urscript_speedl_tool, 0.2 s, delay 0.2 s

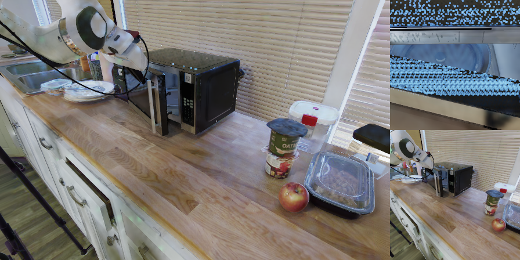R -194 251 797, 37 82 44, 77 0 -64, 0. Camera 467, 0 50 86, 100 -1 0

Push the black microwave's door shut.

speedl(in_tool([0.073, 0.014, 0.053, 0.00, 0.00, 0.00]), a=5)
rq_move(255)
